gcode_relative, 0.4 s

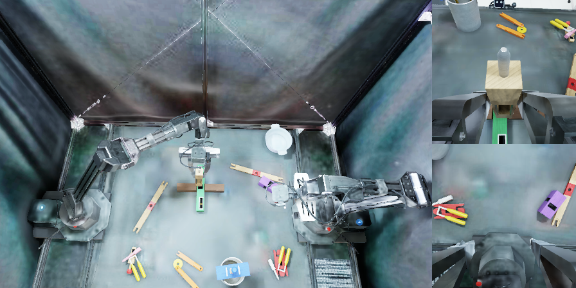R 0 -310 250, 0 14 -99, 100 3 1, 61. L 128 13 163, -72 3 -69, 0 100 4, 28. Camera -253 -18 1228, 43 -3 -90, 1 -100 3

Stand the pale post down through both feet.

T2 G91 G1 X-1.2 Y-2.6 Z-10.7 A0.0 B0.7 C-0.1 S0.0
